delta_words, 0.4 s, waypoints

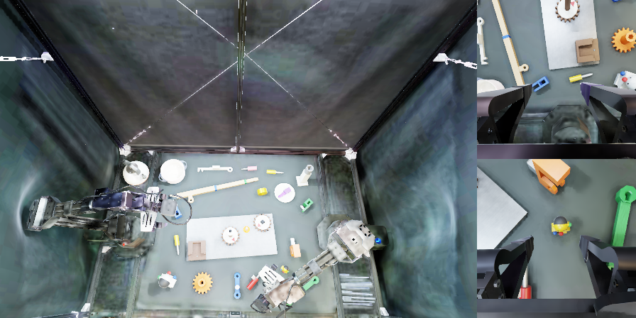R 194 1156 66, 30 88 37, 73 4 -69, 53. L -250 987 260, 35 93 5, -5 7 -100, 61. Camera 1256, 2 90 45, 100 -2 0

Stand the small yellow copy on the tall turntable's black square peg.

R right 10 down 37 away 2 ccw 4 tipright 2 close 1 L right 0 tipaway 0
